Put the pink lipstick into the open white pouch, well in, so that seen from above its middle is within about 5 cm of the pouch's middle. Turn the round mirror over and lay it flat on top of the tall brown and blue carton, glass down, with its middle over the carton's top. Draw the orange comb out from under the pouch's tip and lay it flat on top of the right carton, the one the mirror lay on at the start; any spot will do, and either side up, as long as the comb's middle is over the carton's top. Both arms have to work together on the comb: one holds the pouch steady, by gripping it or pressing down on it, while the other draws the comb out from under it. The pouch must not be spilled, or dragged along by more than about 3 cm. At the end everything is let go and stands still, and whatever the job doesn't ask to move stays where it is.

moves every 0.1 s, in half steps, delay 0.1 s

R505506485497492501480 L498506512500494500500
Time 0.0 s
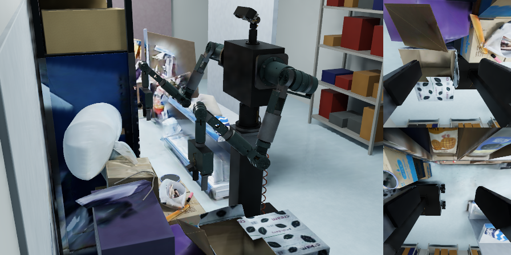C520 R437691797501600498468502595080e493676826 L508694601499600500463499593080e570678619

R515514469494484504480 L494506523500490500500
R529528436489468507494 L491516548502478501460
R540538408486452510500 L486526567501466503460
R547544398483446513500 L485534584503462503478
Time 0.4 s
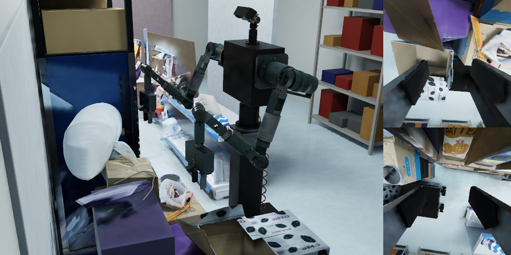C520 R439695786497600491451506587061e498679825 L507698607499600500449500586051e570680625

R549546394481444512500 L483536594503458503491
R551548395483444511500e539516516 L482536596504458501500
R551546395483446511500e530510517 L483538594504458501500
R551548395483444511500 L483538594504456501500e519508547
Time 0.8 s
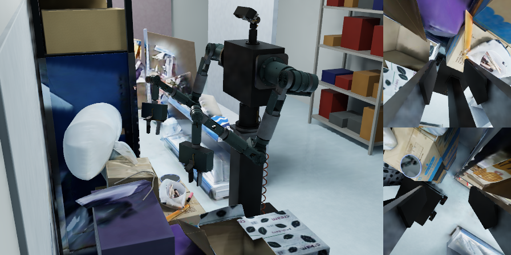C520 R448704762493596474418509556061e507683826 L503706626497600501423497564037e572683643

R551548395483444513500 L484536596504456501500e521508535
R551546395483444513500 L485538588502462501500
R551546395483446511500 L486542591502466501500
R549552399487458508500 L490548588502478501500e522506523
